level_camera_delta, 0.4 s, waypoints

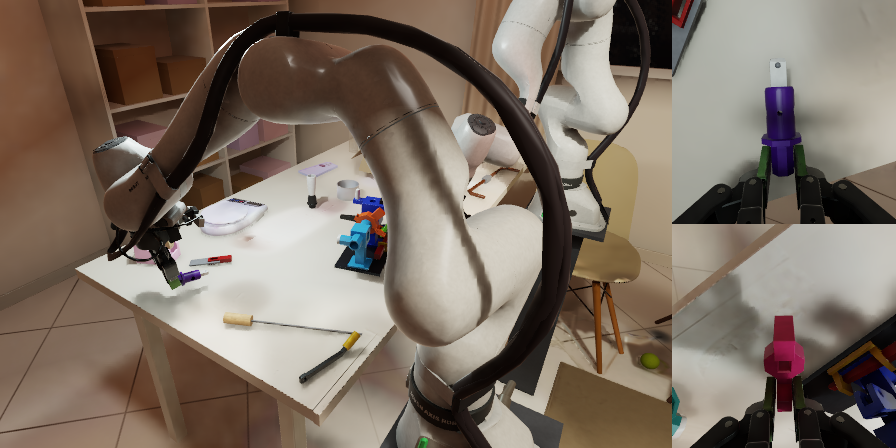R 239 583 1042, -26 93 25, -89 -13 -43, 13. L -384 589 814, 12 99 10, 61 0 -79, 18. Camera 642, 0 48 88, 100 1 0

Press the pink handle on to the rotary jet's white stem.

R511443429512532552488 L664471574498556497482
